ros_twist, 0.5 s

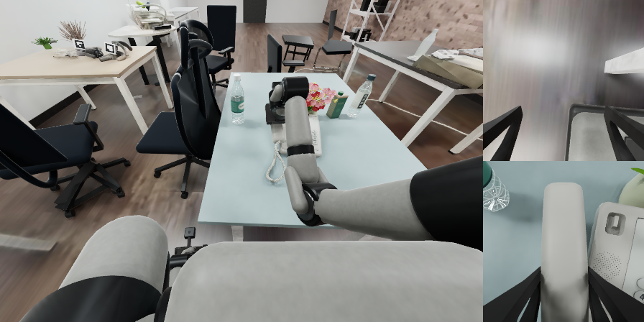R 653 -76 101, 64 3 -77, 6 -100 2, 45. L 303 273 -368, 42 4 -91, 9 -100 0, 89. Base. Camera 63 58 478, 69 0 -72, 0 -100 0

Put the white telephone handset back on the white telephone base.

right_twist: {linear: {x: -0.024, y: -0.083, z: 0.000}, angular: {x: 0.01, y: -0.15, z: -0.30}}
right_gripper: {position: 0.000}
left_twist: {linear: {x: 0.000, y: 0.000, z: 0.000}, angular: {x: 0.00, y: 0.00, z: 0.00}}
left_gripper: {position: 0.089}
cmd_vel: {linear: {x: 0.000, y: 0.000}, angular: {z: 0.000}}
